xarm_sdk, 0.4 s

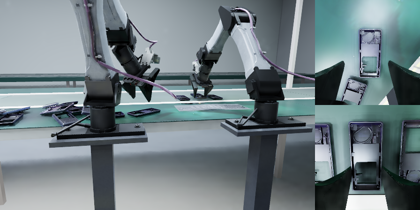R 540 -231 22, 62 0 -79, -1 -100 -1, 54. L 243 110 71, 37 -51 -78, -82 -58 -1, 86. Camera -536 176 192, 97 -16 -20, -16 -99 0
right.set_servo_cartesian([540.0, -231.2, 22.2, -179.0, -38.0, -1.2])
right.set_gripper_position(532)
left.set_servo_cartesian([243.3, 110.2, 71.1, -178.9, -38.9, -55.5])
left.set_gripper_position(841)

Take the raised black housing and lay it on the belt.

right.set_servo_cartesian([540.0, -231.3, 17.1, -179.7, -37.6, -0.6])
right.set_gripper_position(133)
left.set_servo_cartesian([237.9, 110.9, 66.1, -179.3, -38.4, -56.0])
left.set_gripper_position(844)
